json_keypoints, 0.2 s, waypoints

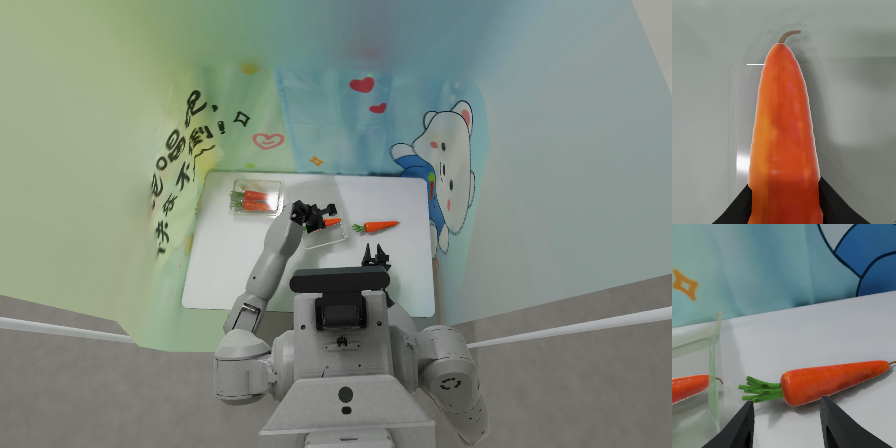R 387 -143 125, 98 -3 -17, -6 -98 -18, 37. L 523 46 35, 9 -42 -90, -98 -21 0, 31. Camera 25 14 1343, 35 -2 -94, -5 -100 0
{"right": {"points": [269.2, -138.8, 145.3, 389.1, -114.8, 129.7, 385.5, -170.3, 119.4]}, "left": {"points": [513.1, 96.2, 144.0, 498.5, 40.7, 35.6, 548.4, 51.4, 35.3]}}

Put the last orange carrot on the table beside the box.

{"right": {"points": [269.2, -139.3, 145.4, 389.1, -114.4, 129.6, 385.6, -170.9, 119.2]}, "left": {"points": [512.1, 103.3, 189.4, 514.5, 42.4, 85.5, 534.1, 46.6, 85.5]}}
